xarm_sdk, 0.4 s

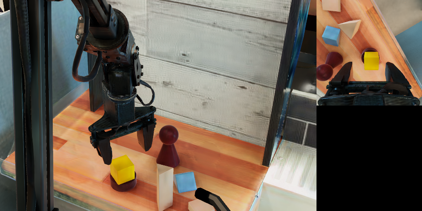R 286 117 76, 2 2 -100, -86 51 -1, 55. Camera -142 -185 513, 71 41 -57, 50 -87 0
arm.set_servo_cartesian([286.3, 116.8, 76.3, -179.6, 1.4, -120.9])
arm.set_gripper_position(833)

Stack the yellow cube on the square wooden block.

arm.set_servo_cartesian([281.8, 123.3, 49.5, -180.6, 0.8, -120.6])
arm.set_gripper_position(850)
